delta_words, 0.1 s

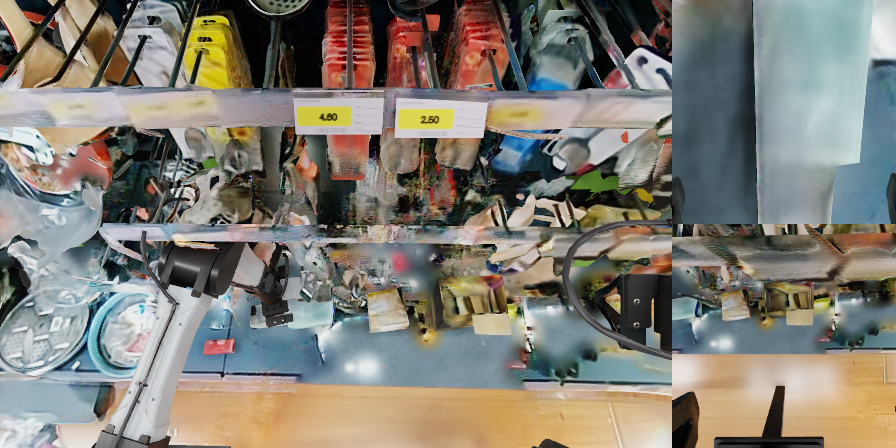R 318 406 130, 1 88 48, 100 0 -1, 98. L -151 1027 329, 24 97 8, 17 3 -98, 98. Camera 1131, -2 88 48, 100 2 0

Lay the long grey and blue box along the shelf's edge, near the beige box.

L right 2 down 3 near 6 tipnear 1 cw 1
